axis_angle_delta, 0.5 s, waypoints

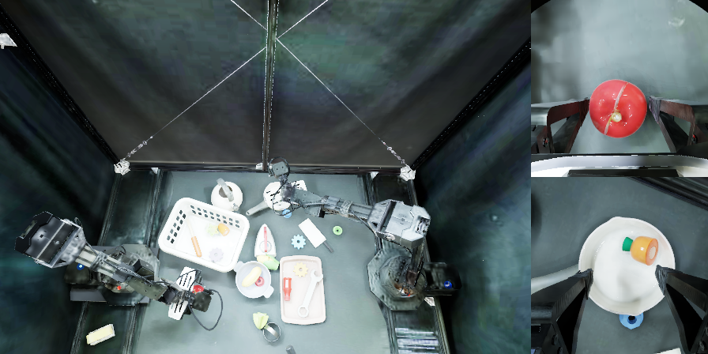R 298 -54 68, 44 21 -87, 41 -91 -1, 60. L -62 222 27, 3 -36 -93, -96 25 -12, 60. Camera -167 15 1137, 45 -1 -89, 1 -100 2

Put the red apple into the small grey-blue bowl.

right position: 0.0 0.0 0.0
left position: -0.1 -0.4 0.2; rotation: -0.91 0.03 -0.41 0.5
